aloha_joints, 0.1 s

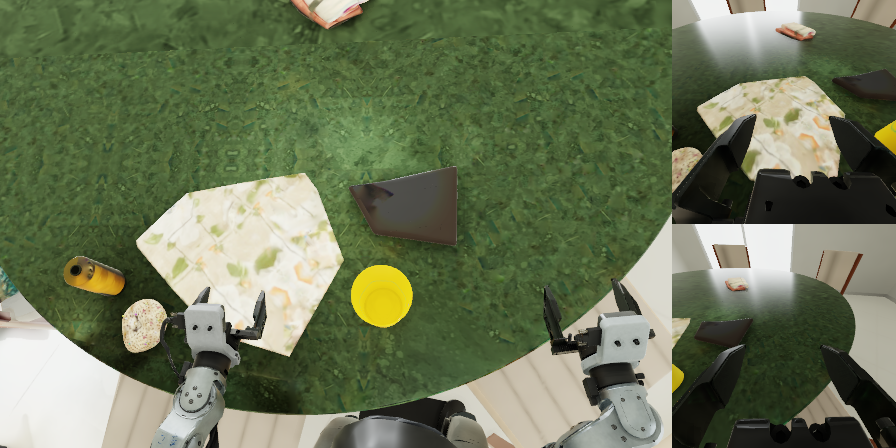R joints -27 -8 -32 -50 -24 72 67, 308 -203 160, 93 27 -26, 28 -96 -2, 82. L joints 42 51 45 -49 -75 27 15, 220 283 119, 90 8 -42, 9 -100 1, 81. Camera 145 24 866, 27 16 -95, 19 -97 -11
[0.731, 0.884, 0.777, -0.847, -1.304, 0.463, 0.257, 1.00, -0.472, -0.132, -0.554, -0.868, -0.423, 1.256, 1.168, 1.00]

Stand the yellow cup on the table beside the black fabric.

done
